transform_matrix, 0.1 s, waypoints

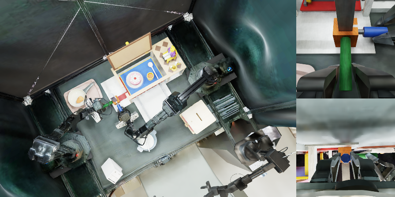R 87 94 33, 92 5 -40, -4 100 5, 19. L 149 169 38, 2 -71 -71, -100 -3 0, 18. Camera -109 9 1459, 12 -7 -99, -48 -88 0
right matrix: -0.397 -0.038 0.917 0.087 0.028 0.998 0.053 0.094 -0.917 0.046 -0.395 0.033; gripper: 0.019
left matrix: 0.016 -1.000 0.020 0.149 -0.706 -0.025 -0.708 0.169 0.708 -0.003 -0.706 0.038; gripper: 0.018

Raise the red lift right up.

right matrix: -0.400 -0.055 0.915 0.068 0.026 0.997 0.071 0.095 -0.916 0.052 -0.398 0.033; gripper: 0.007
left matrix: 0.004 -1.000 0.011 0.149 -0.703 -0.010 -0.711 0.169 0.711 -0.005 -0.703 0.038; gripper: 0.013
